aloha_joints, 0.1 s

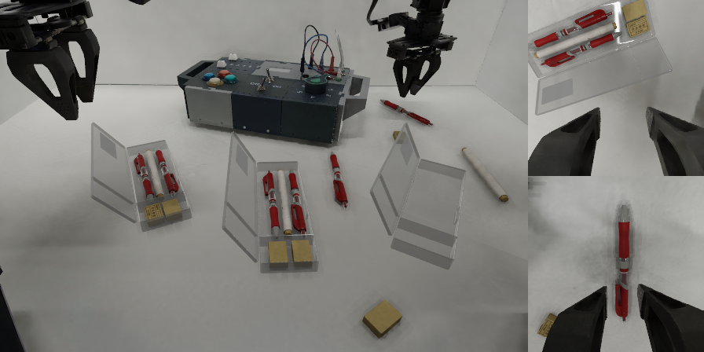R joints -2 50 -32 -2 70 -27, 558 -308 56, 1 -1 -100, 45 -89 1, 27. L joints -14 -13 42 1 59 72, 247 231 172, 1 0 -100, -100 -4 -1, 40. Camera -104 13 312, 81 0 -59, -1 -100 0
[-0.253, -0.221, 0.735, 0.015, 1.034, 1.260, 0.58, -0.028, 0.871, -0.552, -0.032, 1.218, -0.470, 0.40]

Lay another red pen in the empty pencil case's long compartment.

[-0.253, -0.221, 0.735, 0.015, 1.034, 1.260, 0.58, -0.034, 0.875, -0.545, -0.028, 1.213, -0.473, 0.41]
